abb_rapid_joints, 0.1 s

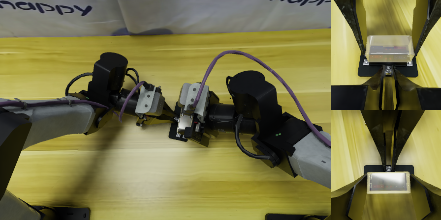R joints 37 93 38 16 -35 -24, 251 -14 51, 17 84 -51, 98 -20 -1, 66. L joints -26 114 44 29 70 39, 257 11 23, -19 -95 -22, -98 20 1, 10. Camera 138 16 605, 23 3 -97, 3 -100 -2
T_ROB_R: MoveAbsJ [36.8,92.5,38.5,15.6,-34.8,-24.1], vmax, fine, tool0;
T_ROB_R: g_MoveTo 66.1;
T_ROB_L: MoveAbsJ [-26.4,114.2,44.0,28.7,70.4,39.2], vmax, fine, tool0;
T_ROB_L: g_MoveTo 10.0;

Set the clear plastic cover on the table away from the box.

T_ROB_R: MoveAbsJ [36.7,88.4,41.7,8.5,-34.8,-24.1], vmax, fine, tool0;
T_ROB_R: g_MoveTo 25.0;
T_ROB_L: MoveAbsJ [-26.4,114.9,43.2,28.4,67.9,38.5], vmax, fine, tool0;
T_ROB_L: g_MoveTo 0.0;
